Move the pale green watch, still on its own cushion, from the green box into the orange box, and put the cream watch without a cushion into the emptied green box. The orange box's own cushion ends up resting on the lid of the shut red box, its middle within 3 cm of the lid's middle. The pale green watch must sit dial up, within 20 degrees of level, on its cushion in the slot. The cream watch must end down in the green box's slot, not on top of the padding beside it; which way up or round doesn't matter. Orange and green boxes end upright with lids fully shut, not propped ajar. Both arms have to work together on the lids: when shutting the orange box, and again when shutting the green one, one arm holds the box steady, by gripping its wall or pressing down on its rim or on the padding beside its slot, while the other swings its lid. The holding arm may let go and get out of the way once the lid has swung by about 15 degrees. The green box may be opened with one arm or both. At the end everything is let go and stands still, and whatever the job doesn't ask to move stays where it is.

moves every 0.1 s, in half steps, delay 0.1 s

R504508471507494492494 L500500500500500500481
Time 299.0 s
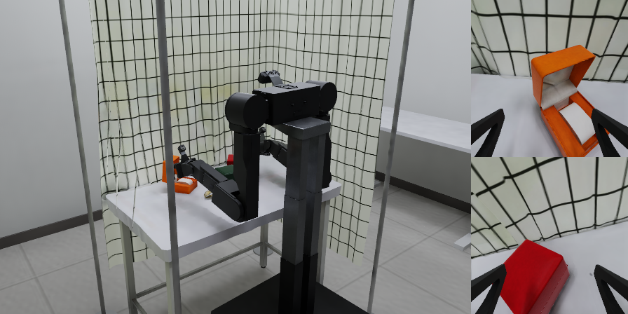C521 R519684767438535570578530555099e600684675 L433683691439534572575497566099e505683594

R506512441513488485494 L500496500500500500481
R508518433509488484500 L499496502500500500491
R511514438512488484493 L499496502502500501489
R508504438517486483493e558488485 L500496500502500501489
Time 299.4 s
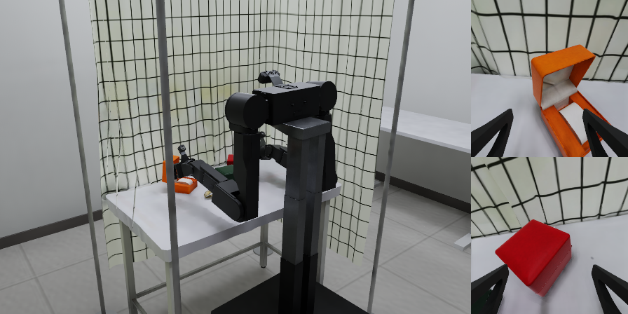C521 R521689755437537568577516562090e606683669 L433683691439534572575497566074e505683594

R507502443515486486500e555488492 L500498500500500500494
R511512435513484482493
R511512435514486483493
R504506440513486488500
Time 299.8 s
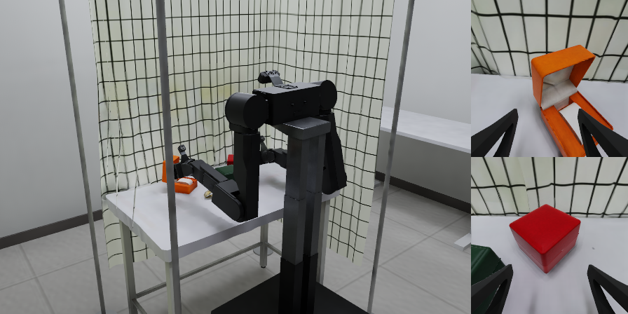C521 R522691743435537566572501570080e615680666 L433683691439534572575497566068e505683594

R506512439514486483493
R503510436517482480493
R499508449509486487500
R498510453512486486493
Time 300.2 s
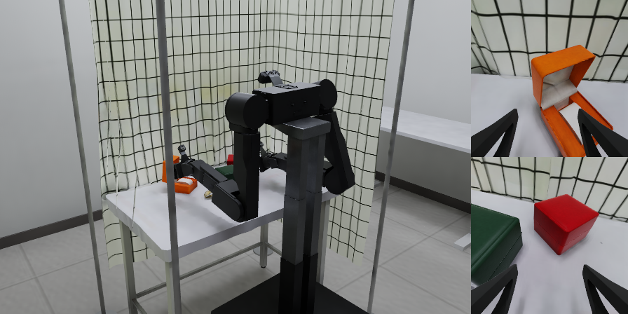C521 R523694731433540563563484576071e621678661 L433683691439534572575497566068e505683594

R492510448520482483493
R493510459510488488500
R497516460508490488493
R495512464515488486493
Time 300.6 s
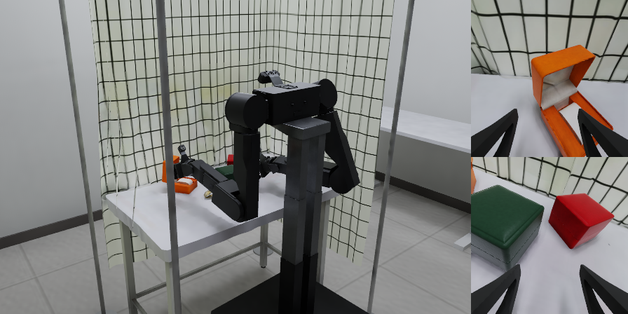C521 R521696725432539562555471578063e623677659 L433683691439534572575497566068e505683594

R493516457510486488500
R501514472505492491500
R501514480504494493493
R500512482507492492493
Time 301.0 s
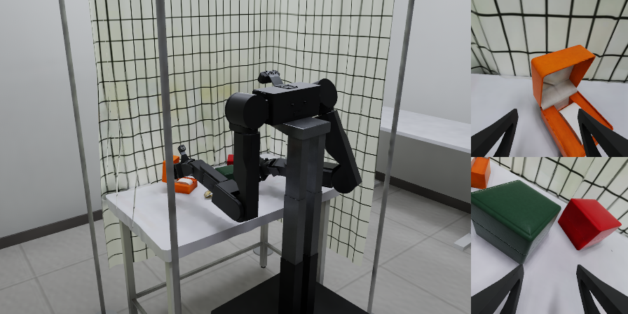C521 R520697719430539560548463580056e625676659 L433683691439534572575497566068e505683594

R501514477505492491500
R504516480505494491500
R501512480504494493500
R500514482504494493500
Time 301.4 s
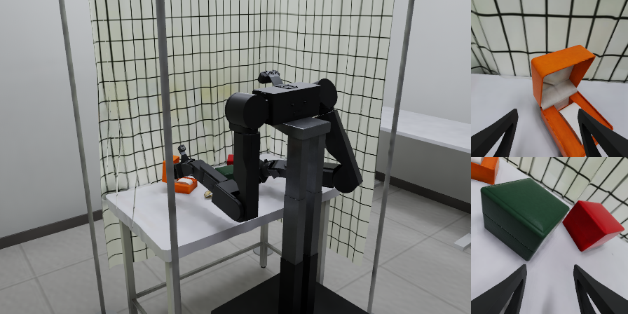C521 R519698715429539559543458580052e625676659 L433683691439534572575497566068e505683594

R502512483505494494500
R503514484504496493500
R505512491502498494500
R502506494
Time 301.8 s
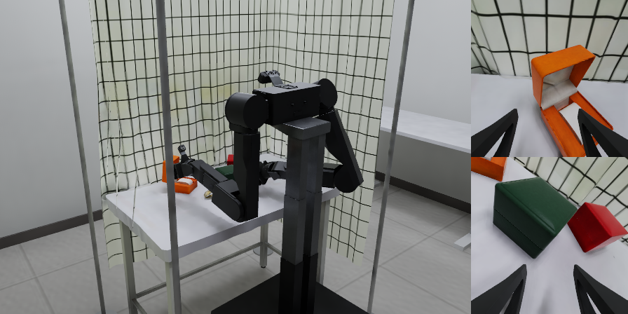C521 R519699713429540558540455580052e626675658 L433683691439534572575497566068e505683594

R503506497
R503506497
R504506498
R504506498
R504504498
R504504498
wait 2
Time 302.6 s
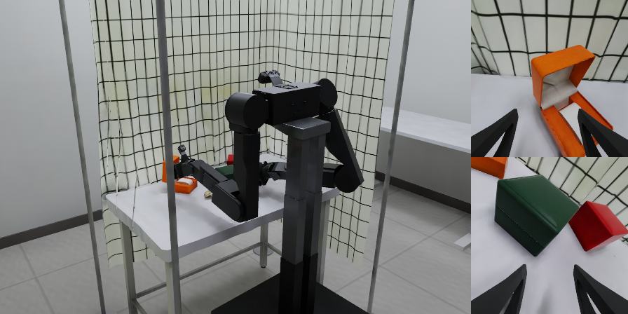C521 R519699713429540558539454580052e626675658 L433683691439534572575497566068e505683594

hold
L500502503e499500502
L498510509495494496500e494500510
L495522515491488492500e486502522
L499528531489488488500e478502537
L504536538486484485500e476502548
